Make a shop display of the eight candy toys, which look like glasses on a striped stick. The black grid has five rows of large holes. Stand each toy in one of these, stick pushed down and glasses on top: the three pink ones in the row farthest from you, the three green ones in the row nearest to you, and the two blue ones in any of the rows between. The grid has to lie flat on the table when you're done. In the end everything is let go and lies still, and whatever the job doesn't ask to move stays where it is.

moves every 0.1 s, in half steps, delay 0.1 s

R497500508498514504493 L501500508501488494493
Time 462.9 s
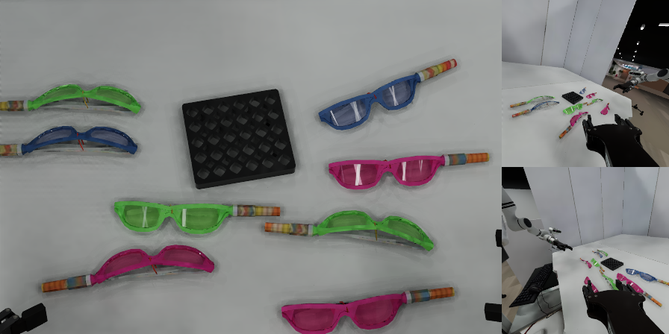C565 R553665300409534523529512595064e590618249 L462667286578531555563470428064e441616226

R494500515497526510493 L502500514501476488493
R485502520494540517486 L505506525499462476486
R482504530491550523486 L506508535498454468486
R476506533487552529487 L509510539497454461486
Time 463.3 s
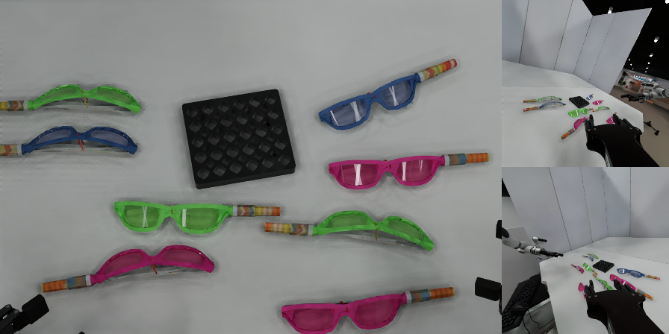C565 R552665304414528542548519586053e584620242 L461667291567522571572462442051e446618224

R481508540485552528492e514500351 L509510541495458457492
R488506551477562538500e513492371 L507514543492462453500
R491512555471562543500e503488406 L504514547490466452500
R497518558469552539500 L500516546486468452500
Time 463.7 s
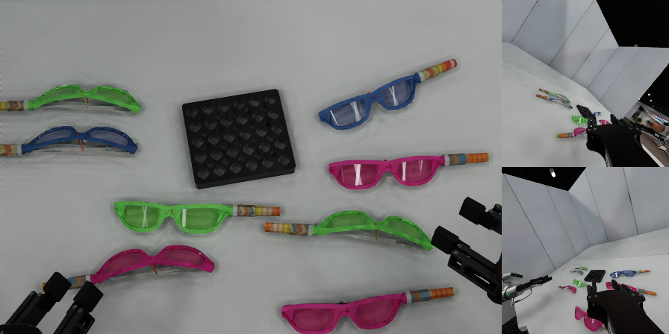C565 R545666313427517566566540563044e583621223 L463669300548507587570436467041e450619222

R494516564470542535500 L499514546486472452500
R480514570467534536500 L503516545482476451500
R479514574465530538500 L501518544480478451500
R473514577463524536500 L503518541475480453500
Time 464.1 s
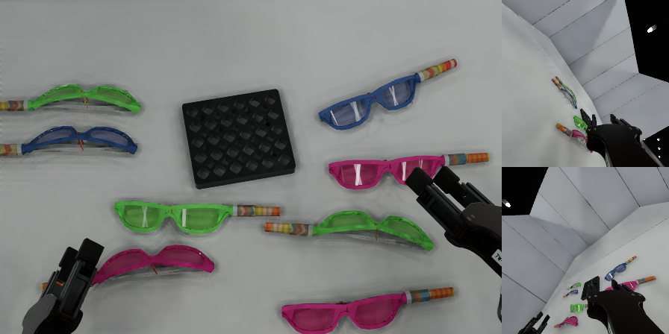C565 R541670327444518581565570529044e583621219 L463673309531504595546412489041e447618223

R465514576461520536500 L512518538471484452500
R461514570458516529500 L501516528460486461500e368450494
R460514562453512525500e573492579 L492516519452488466500e376442495
R473514539453516502500e618468611 L491516505446490481500
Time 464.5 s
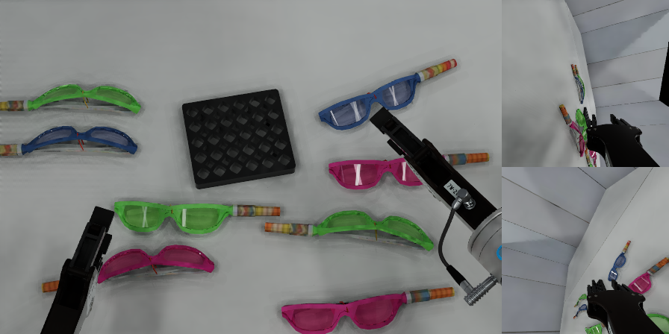C565 R533674341449531581544590494044e586620230 L466677316523519596515402515041e433613223

R493520521451522488500 L496514498442494495500
R508514503454526476500 L491512491449492502500
R513502506478516481500 L500508486466494502500
R501502494478516483500 L508506487466492498500
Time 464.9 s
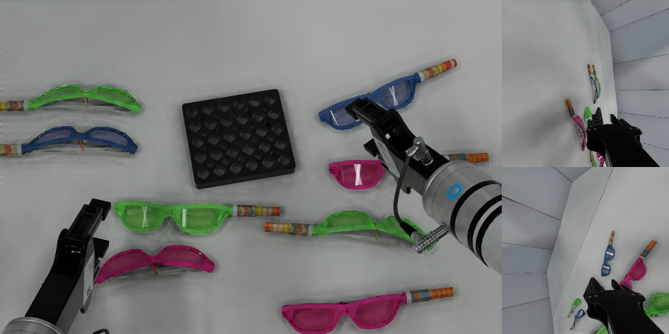C565 R529677343464558573545579459044e601612255 L465679316518551584513414549041e418602222

R503510488479514487500 L505502493471496503500
R484500482477516489500 L502500496465492510500e491450610
R501516472464532480500 L503506488451488518500
R488512468460536479500 L512496497449486518500
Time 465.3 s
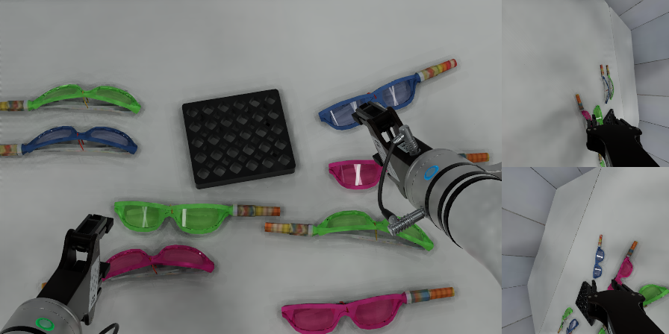C565 R532680340483574565545564438044e594609265 L465682313509573568513432572041e416595237

R484512468460534481500 L512496497450484516500
R489512473463530486500 L514498498450482516500
R488510478467526490500 L516498498450480516500e595446600
R492508485475520493500 L518500500456478511500e592464573
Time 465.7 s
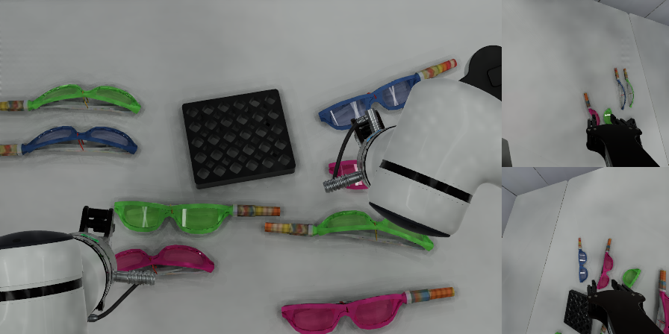C565 R532683335507590542532538413044e573605275 L465683311491593535509466594041e428583263

R489502491482514496500e452458529 L520500502463478508500
R491500495492506497500e477470521 L516502498471484505500
R495494505 L518502498480488502500
L510502497488494501500
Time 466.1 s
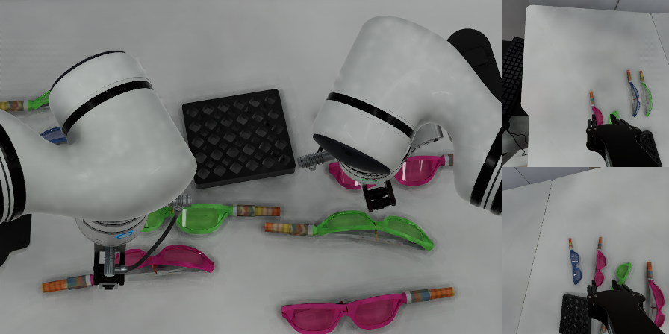C565 R531684333513594532526528407044e564598280 L467683311482598509497490599041e443579273

L508500499
L504500497
hold
hold
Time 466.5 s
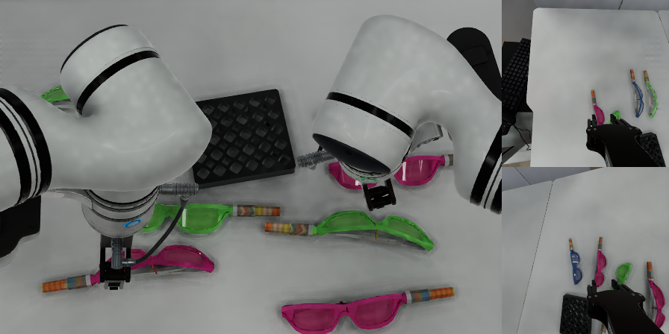C565 R531684333513594532526528407044e564598280 L468683311482598505495494600041e447579274

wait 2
R503524508
R506548515500502502500
R503548510
R497538510
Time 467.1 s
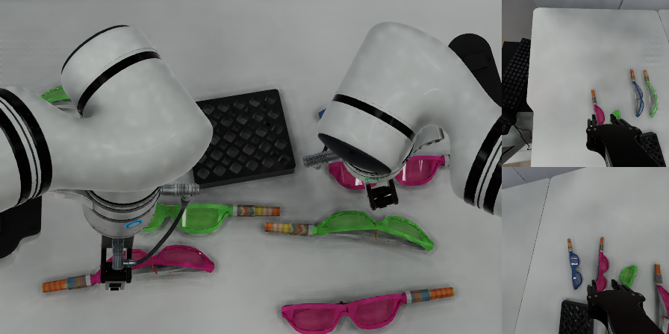C565 R533690336514594532524528407044e562598279 L468683311482598505495494600041e447579274

R495524505
R494512501
R494506499500500500493
R496504498500500500493
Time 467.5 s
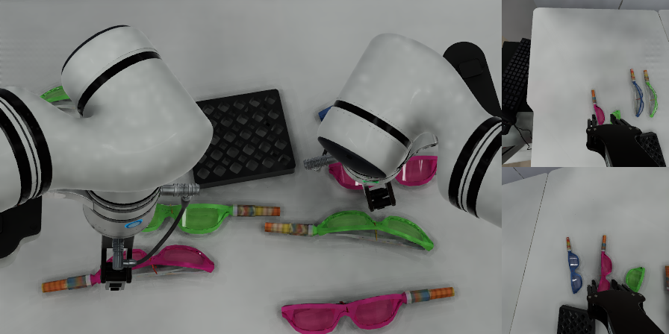C565 R533694337513594532524528407042e559598279 L468683311482598505495494600041e447579274

R494504497500500502492e499490508
R496506500500500502495e499488508
R498502502500500502486
R498502500500500500486
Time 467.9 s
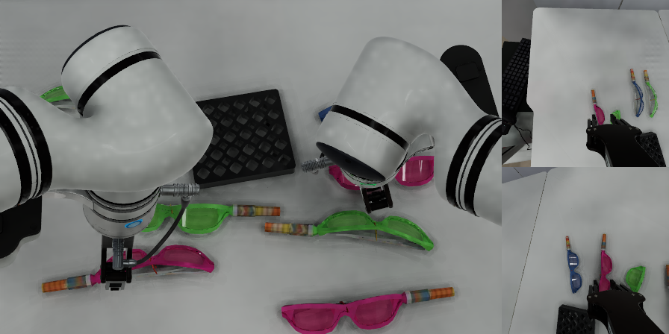C565 R532695337513594532524528407034e559596280 L468683311482598505495494600041e447579274

R500502498498500500486
R498502498498500500493
R494478499501504510493
R488454501504508521493
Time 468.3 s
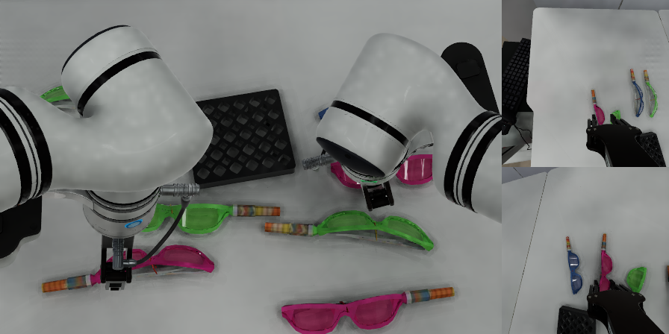C565 R531694337511594532523528407032e561596280 L468683311482598505495494600041e447579274

R500436514508518535490
R500426520510524548490
R499428524512526550490e613514481
R495434526510526552490e590518469
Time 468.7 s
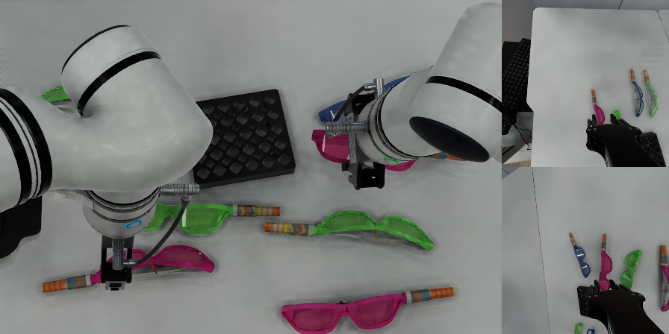C565 R526680339487592538502538408032e580600279 L468683311482598505495494600041e447579274

R483440526510524554490
R481446526510526554490
R475452525510526554490
R472454529512526554490
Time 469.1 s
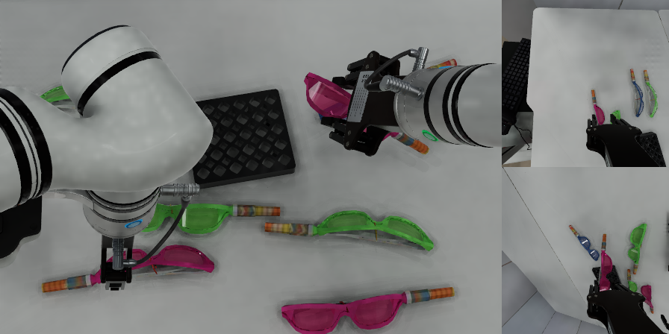C565 R521667345461578549469539413032e594605270 L468683311482598505495494600041e447579274

R467464524512524554490
R465470524512524554490
R467478524509526556490
R467482524509526556490
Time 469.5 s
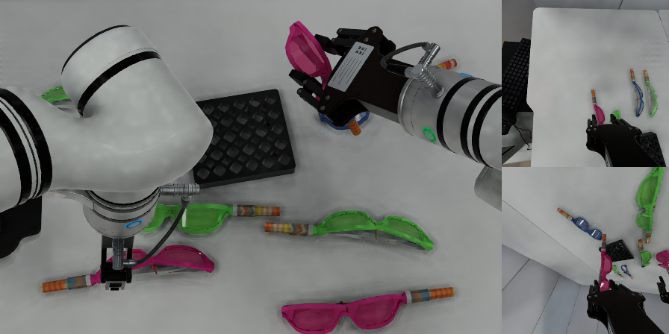C565 R514658350444553564441529424032e595614257 L468683311482598505495494600041e447579274

R467490524509526556490
R465494522509524556490
R473500521510522550490
R479498522511520544490
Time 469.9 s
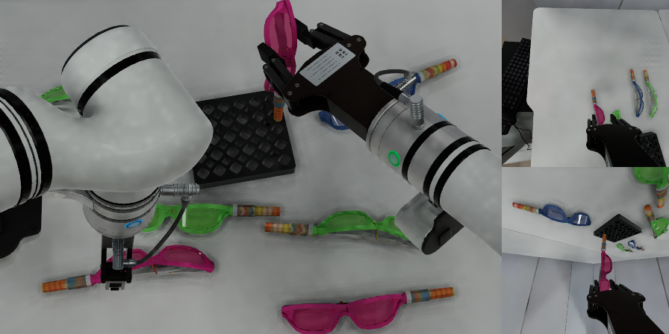C565 R507657355441525577421505438032e588617252 L468683311482598505495494600041e447579274

R482496516510514531490
R483494508510508521490
R488496503505504511490
R490496501
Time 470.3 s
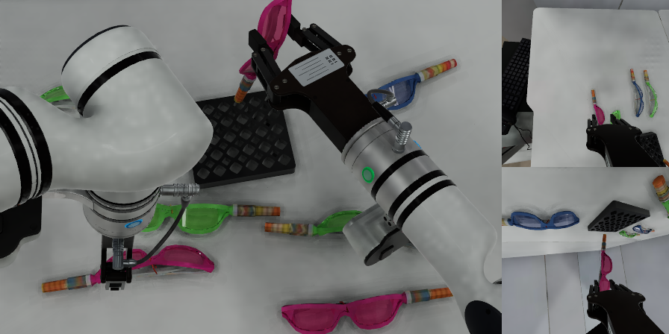C565 R505658358446509583416491446032e579617257 L468683311482598505495494600041e447579274

R496496502
hold
hold
hold
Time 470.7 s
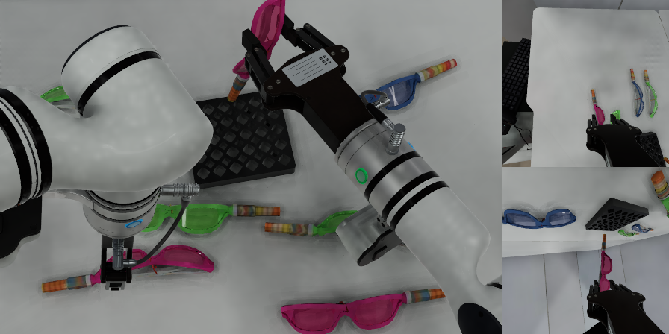C565 R504657358445508583416490446032e578617257 L468683311482598505495494600041e447579274

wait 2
R502514498502500498490 L510498501
R502526496502500496490 L520496502
R497520496 L544498505
R492506497 L560500505
R498504498 L562506505
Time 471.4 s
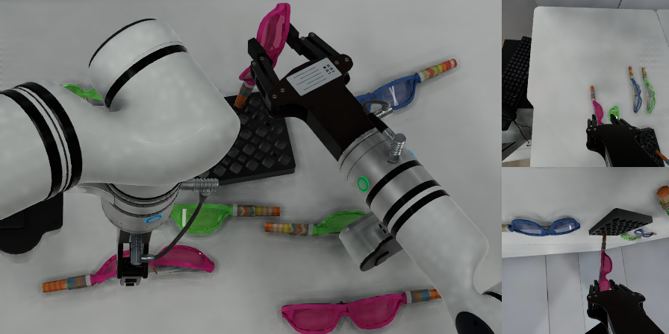C565 R506662358446509584416492447032e574616259 L473683312482598506495493600041e452579275

R500500498 L550512504
R502500498 L534512502
R504502500 L526512499
R506502501 L512506499
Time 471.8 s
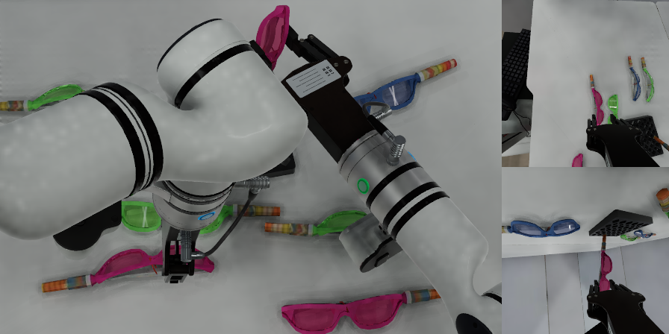C565 R506662357446508584416492446032e574616259 L482685313482598505495493600041e461581276

R502502500 L506502499
R498502500502500498490
R494504497502500496490
R476504495502500482490
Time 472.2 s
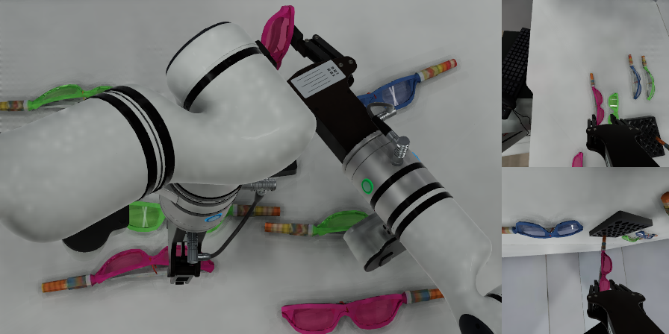C565 R506662358446508584416493447032e573616259 L483685313482598505495494600041e462581275

R464504494504500470490e511506489
R465508490503500474490e501504492
R472510495501500476490
R480506496499500488490
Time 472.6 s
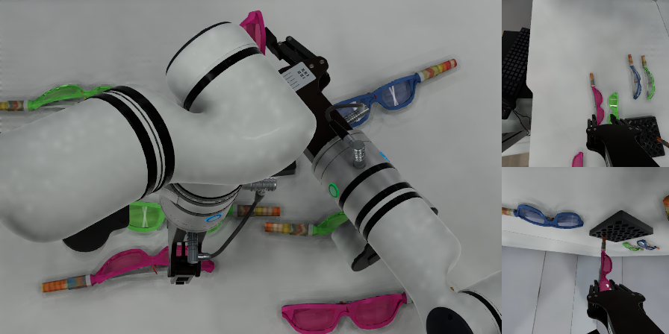C565 R500663357449515584416513447032e573616258 L483685313482598505495494600041e462581275

R492504497
R500504500
hold
hold
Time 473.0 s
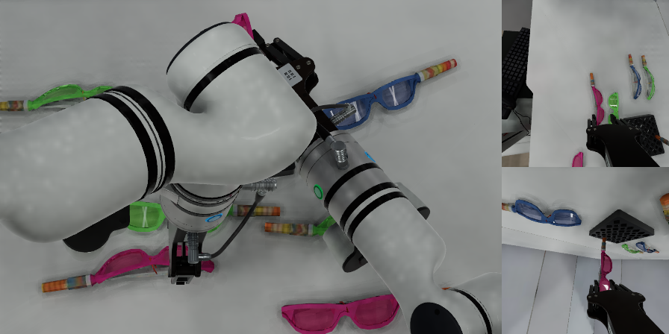C565 R498664356449517584417515447032e572616259 L483685313482598505495494600041e462581275

hold
hold
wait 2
R500502500500500500514 L496524503
R500502500500500500509 L491550505502500500500
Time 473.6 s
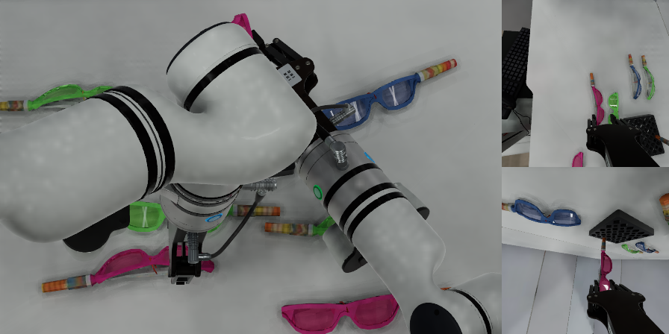C565 R498664356449517584417515447033e572616259 L483686313482598506495493600041e463582275

R502500498500500500506 L492552499
R502496498 L495542495
R512498487 L496526500
R517498476 L498516498
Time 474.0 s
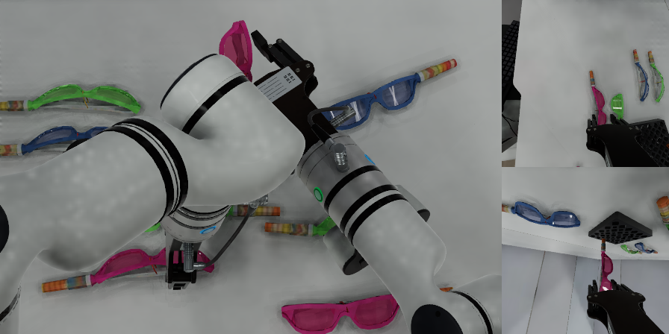C565 R498664355449517584417515446040e574616258 L481694314482598507495492600041e467586273

R533502460 L500508496500498500493
R544504449e559512461 L502504498500498500493
R562514433490494479500e586514420 L500504498500500500494
R576516422481486459500
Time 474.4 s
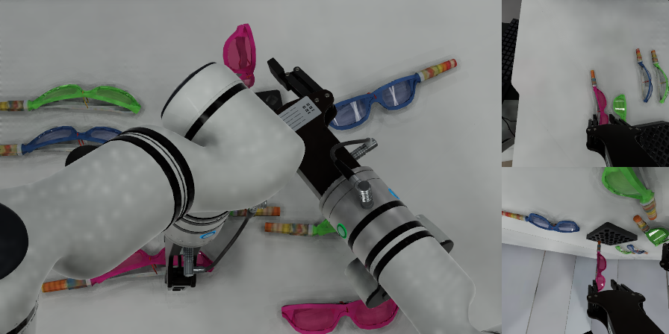C565 R503664346447519583419519444040e581619249 L481696314482598506495493600035e468588272

R580514419475484459500 L500502500500500500486
R545510431479486475500e469506386 L496502500500500500493
R580526435480486447500e484498417 L498502500500500500486
R609550432474486432500e502496450 L498502500500500500493
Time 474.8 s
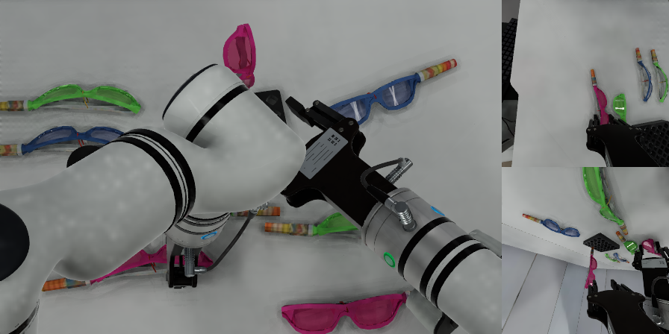C565 R509663333443537573430525433040e584622229 L481696314482598507495492600032e468588272

R593542433475482437500 L498502500500500500493
R560528437478480447500 L500474504503494494493
R547522443478478449500 L499448508508490487490
R538520448478478451500e534496585 L487424525519482476490
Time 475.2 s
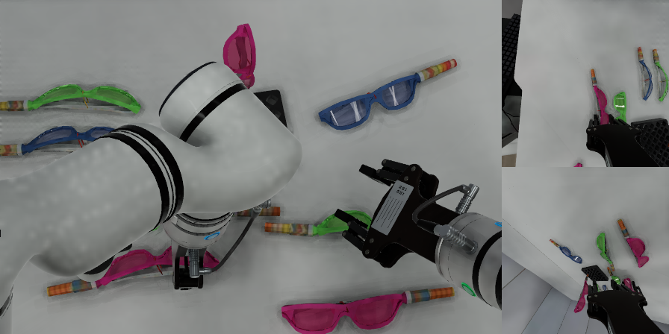C565 R527672319459571556455538419040e585621227 L484693313486599507492491599032e462586272

R534518454480478451500e532492603 L480414534528472465490e346446494
R537520462482474448500 L475418541531468461490e356456473
R527518463480476451500 L472424545531468463490
R513518461477476453500 L478432548531468461490
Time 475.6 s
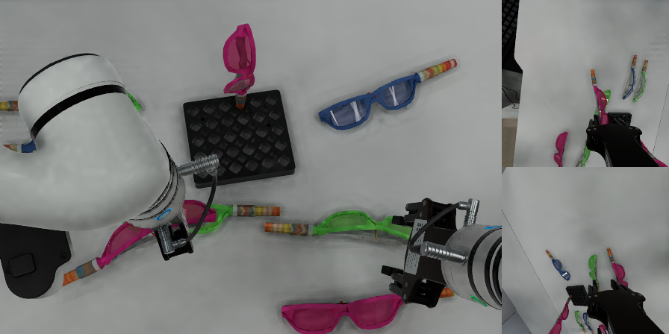C565 R536677309482591538481534408040e586620245 L483677319509596525468479592032e435578270

R504516464479476453500e448470599 L482438548529470459490
R497512471483478458500e447464588 L480446548529468461490
R498508482484478462500 L482452548529468461490
R490506483489486475500 L484462546529470461490
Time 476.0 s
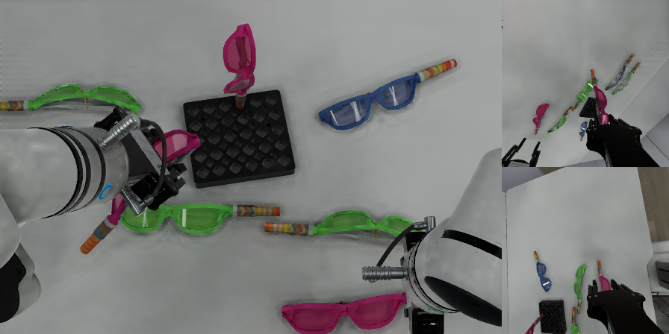C565 R539682301513597520508520402040e576614262 L481663331529580553437474574032e419583254

R482506482494490485500 L484466548529468461490
R489504489497494492500e488480529 L491476545529468459490
R492500497e506480533 L495482544529470457490
R499498508 L493492541527468457490
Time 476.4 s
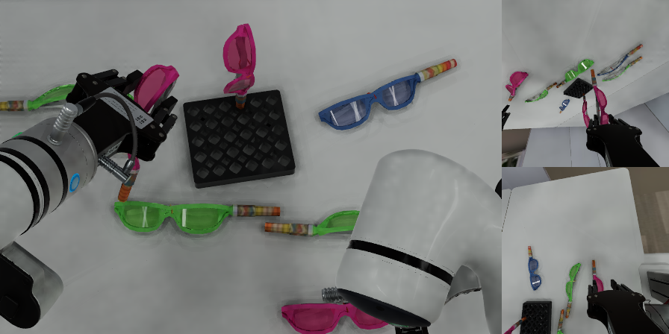C565 R537682297519597518513515402040e570611266 L478656341534559573418481554032e418596240

R499500506 L495496542527468457490
L499504540527468457490
Re511480527 L501510538527470457490
Re514476534 L508514531525474461490
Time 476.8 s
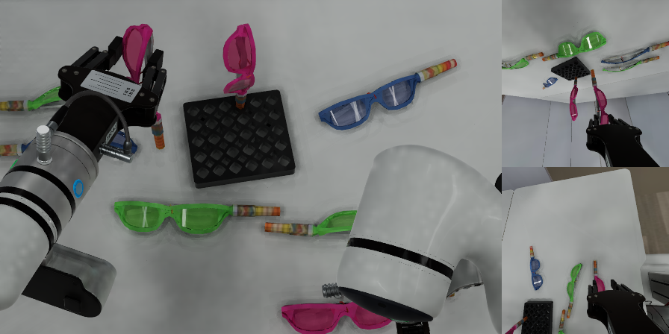C565 R537682298519597518513516402040e570610269 L475656351528532591405499530032e435613227

R501498508 L509512525522476464490
L510508519517482474490
R498502496 L514502516514488482490
Re509482523 L511496511509496491490
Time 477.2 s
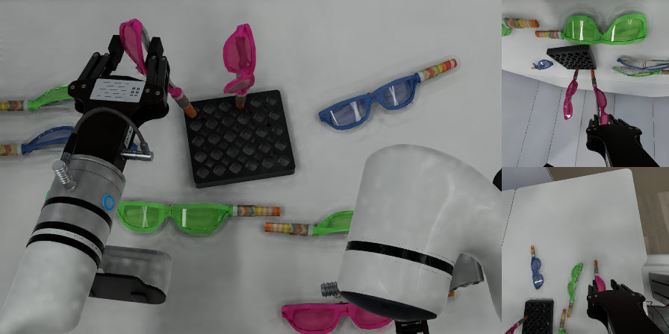C565 R537682299519596518514516402040e572608272 L474660355518513597403516516032e452618229

Re509482523 L509494505
R502498504 L503492504
hold
hold
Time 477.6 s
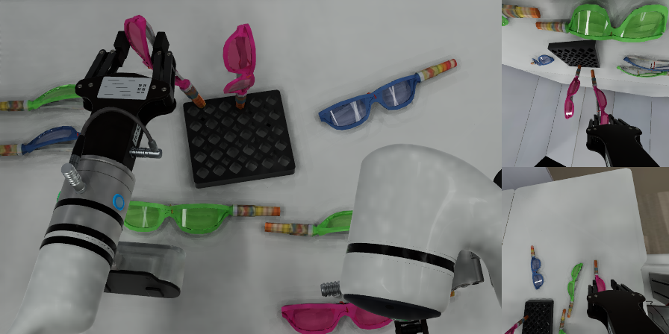C565 R537682299519596518513516402040e572606274 L475659356517510598403519515032e455618232

hold
hold
hold
hold
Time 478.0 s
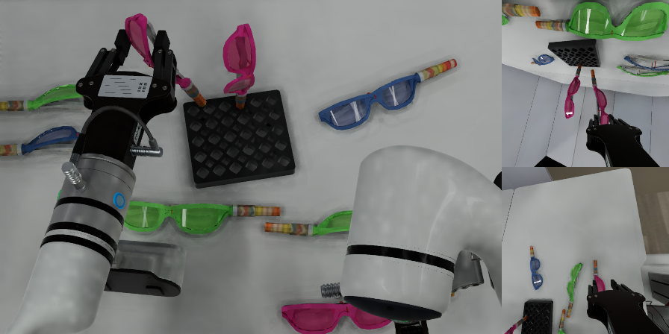C565 R537682298519596518513516402040e572606274 L476659356517510598403519515032e455618232

hold
R484498496 L496510498500500502490
R468494494 L493518493501500506490
R439494489 L495516495
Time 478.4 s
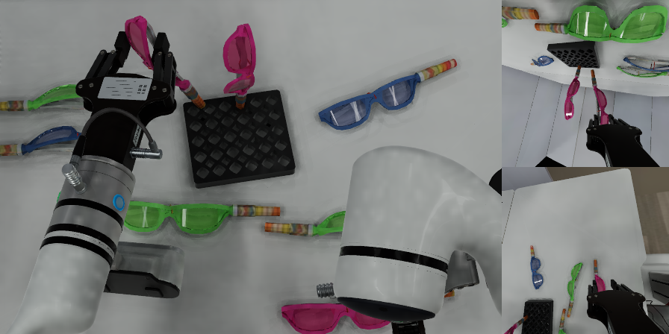C565 R535682298519596518513516402040e570605275 L475660356517510598403517515032e455618233

R421496485e430474510 L500510500
R423504487e435470508 L500506500
R438510493 L498502500
R460514495 L498498500
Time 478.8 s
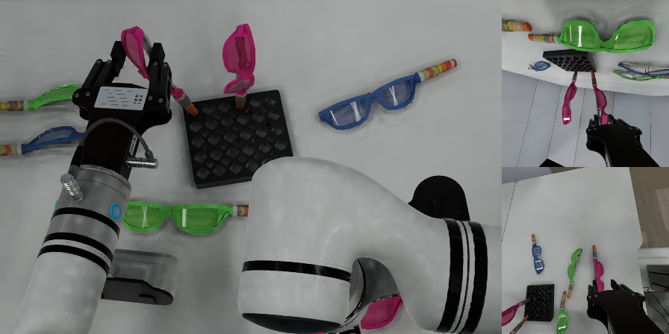C565 R521683297520596518513516402040e558600276 L474663355517510598402516515032e455617235

R468514494 L494500499
R484508496e489482511 L496502498e487496507
R494502497 L496504498e487496509
L496502502
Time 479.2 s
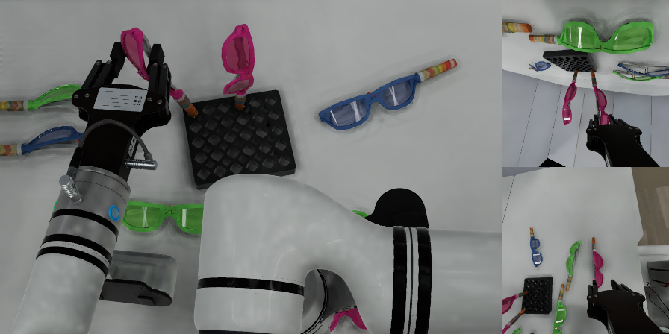C565 R517685295519597518513516402040e553598276 L474663355517510598402516516032e454617235

L502502502500500504490
Re500480518 L520502502498500518490
Re499474522 L534500504495500528490
R497496506 L540504503493500527490
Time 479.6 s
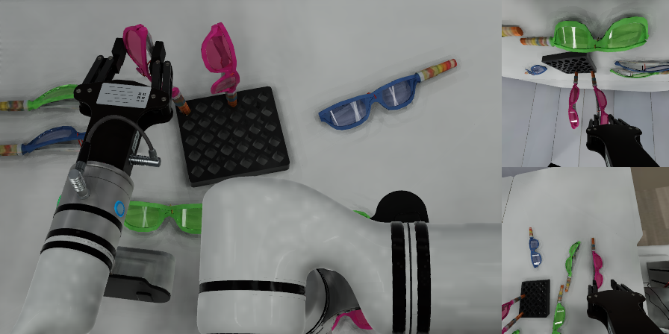C565 R517685295519596518513516402040e553596277 L475663356516513598401505515032e454617235

L538506503493498523490
L522508501497498510490
Re498476516 L510504501
Re498478516
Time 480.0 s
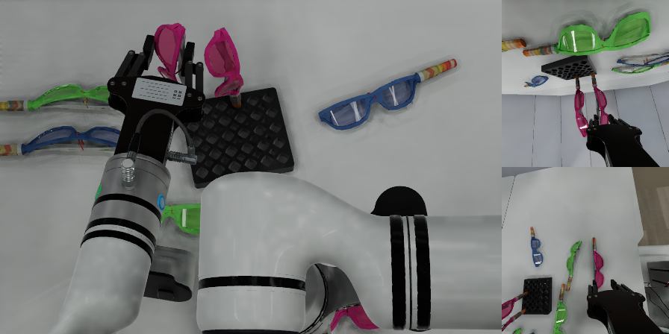C565 R517685295519597518513516402040e553595278 L481663357513517598401492515032e455617235

R499496506 L502504498
L502504498
L502504498
hold
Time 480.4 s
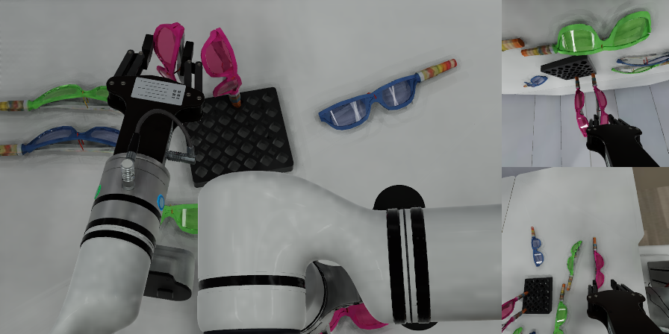C565 R517685296519596518513516402040e553593280 L481663357513517598401492515032e455617235

hold
hold
hold
hold
